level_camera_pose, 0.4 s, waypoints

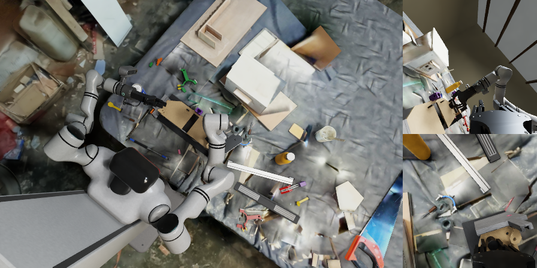R 60 1227 201, 1 100 0, -81 0 -59, 31. L -167 1092 318, 92 -10 -38, -28 -85 -45, 29. Camera 1321, 0 98 17, 100 0 0
R515807300501600500419500441031 L458773330592490462472415455029

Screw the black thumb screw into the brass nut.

R515806300500600500432499427031
